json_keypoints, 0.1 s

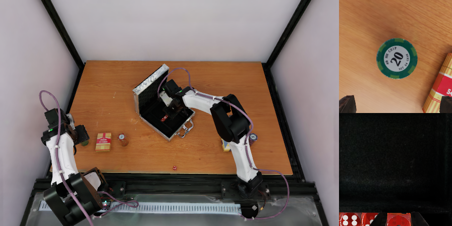R 382 17 33, 25 28 -93, 75 -66 0, 14. L 194 419 117, 36 19 -91, 48 -88 1, 58. Camera -175 4 934, 52 1 -85, 1 -100 -1
{"right": {"points": [352.2, -16.0, 144.6, 368.8, 28.6, 33.1, 394.7, 6.0, 33.3]}, "left": {"points": [150.1, 396.1, 226.8, 212.7, 384.8, 117.7, 175.0, 453.5, 117.2]}}

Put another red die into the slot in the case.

{"right": {"points": [352.7, -19.3, 145.9, 373.2, 20.9, 34.3, 388.3, 7.9, 34.2]}, "left": {"points": [150.2, 396.1, 226.8, 212.8, 384.6, 117.8, 174.9, 453.6, 117.2]}}
